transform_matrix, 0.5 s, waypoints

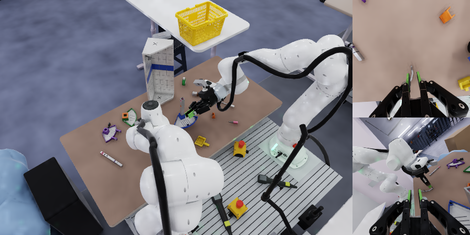R 318 56 216, -5 99 -13, 84 -3 -55, 25. L 342 250 57, 0 -1 -100, 13 -99 1, 26. Camera -274 578 1171, 50 -38 -78, -60 -80 0
right matrix: 0.544 0.838 -0.045 0.318 0.130 -0.031 0.991 0.056 0.829 -0.545 -0.126 0.216; gripper: 0.025
left matrix: 0.992 0.126 -0.002 0.342 0.126 -0.992 -0.008 0.250 -0.003 0.008 -1.000 0.057; gripper: 0.026

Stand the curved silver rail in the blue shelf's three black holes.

right matrix: 0.544 0.838 -0.045 0.318 0.131 -0.031 0.991 0.056 0.829 -0.545 -0.126 0.216; gripper: 0.026
left matrix: 0.995 0.104 -0.007 0.342 0.104 -0.995 0.000 0.252 -0.007 -0.001 -1.000 0.018
